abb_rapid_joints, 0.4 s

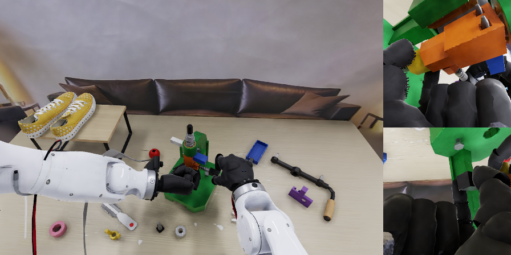R joints -105 -84 76 -111 -81 7 10, 451 -82 142, 35 63 -70, -90 43 -7, 15, tips -37 -136 193, -18 -152 190, -42 -128 96, -29 -131 86, -8 -124 83. L joints 11 -61 44 -80 124 33 9, 488 -5 114, 86 -26 -43, -29 -96 0, 24, tips -14 136 199, -9 163 184, -28 134 93, -16 135 89, 2 128 78. Camera 83 -17 686, 72 1 -69, 1 -100 -1
T_ROB_R: MoveAbsJ [-104.9,-84.2,75.8,-111.3,-80.6,7.1,10.2], vmax, fine, tool0;
T_ROB_R: g_MoveTo 14.7;
T_ROB_R: Set_thumb [-36.9,-136.1,192.5];
T_ROB_R: Set_index [-18.1,-151.8,190.4];
T_ROB_R: Set_middle [-42.2,-128.0,96.1];
T_ROB_R: Set_ring [-28.7,-131.3,86.3];
T_ROB_R: Set_little [-8.1,-123.9,83.5];
T_ROB_L: MoveAbsJ [10.5,-61.2,43.5,-80.1,124.3,32.8,8.9], vmax, fine, tool0;
T_ROB_L: g_MoveTo 24.2;
T_ROB_L: Set_thumb [-13.6,135.9,199.2];
T_ROB_L: Set_index [-9.1,163.0,183.9];
T_ROB_L: Set_middle [-28.4,133.9,92.9];
T_ROB_L: Set_ring [-15.9,135.2,89.2];
T_ROB_L: Set_little [2.2,127.8,77.7];

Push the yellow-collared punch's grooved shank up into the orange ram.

T_ROB_R: MoveAbsJ [-103.7,-85.1,74.6,-110.2,-81.6,7.9,10.5], vmax, fine, tool0;
T_ROB_R: g_MoveTo 0.0;
T_ROB_R: Set_thumb [-37.2,-136.0,192.7];
T_ROB_R: Set_index [-18.3,-152.1,190.7];
T_ROB_R: Set_ring [-28.8,-131.3,86.2];
T_ROB_L: g_MoveTo 0.0;
T_ROB_L: Set_thumb [-13.6,136.3,199.2];
